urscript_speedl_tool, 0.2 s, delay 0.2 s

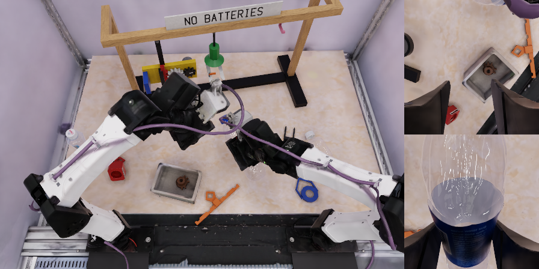R 99 831 398, -36 74 57, 81 -6 58, 56. L -55 678 387, 42 82 38, 47 16 -87, 49. Camera 960, -3 87 49, 100 4 0

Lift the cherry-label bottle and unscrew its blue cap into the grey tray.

speedl(in_tool([0.021, -0.022, 0.039, 0.13, 0.53, -0.37]), a=5) # right
rq_move(210) # right
speedl(in_tool([-0.003, -0.007, -0.001, 0.00, 0.01, 0.00]), a=5) # left
rq_move(116) # left
